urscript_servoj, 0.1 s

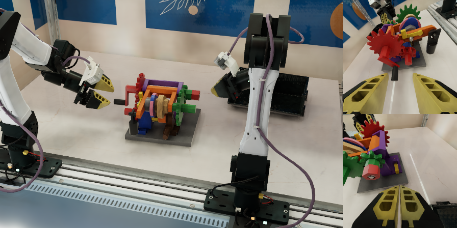R joints 2 109 72 -38 -58 -71, 370 -147 112, 10 85 -51, 99 -13 -2, 0. L joints -2 77 31 -12 59 76, 253 151 110, 24 -86 -44, -94 -9 -34, 45. Camera -816 -344 756, 82 23 -52, 27 -96 0
servoj([0.0270, 1.8980, 1.2573, -0.6687, -1.0125, -1.2418]) # right
rq_move(255) # right
servoj([-0.0379, 1.3504, 0.5481, -0.2063, 1.0327, 1.3335]) # left
rq_move(132) # left

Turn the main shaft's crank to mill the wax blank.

servoj([0.0733, 2.0510, 1.2921, -0.5664, -1.1498, -1.3354]) # right
servoj([0.0585, 1.4507, 0.5880, -0.2005, 1.1526, 1.5477]) # left
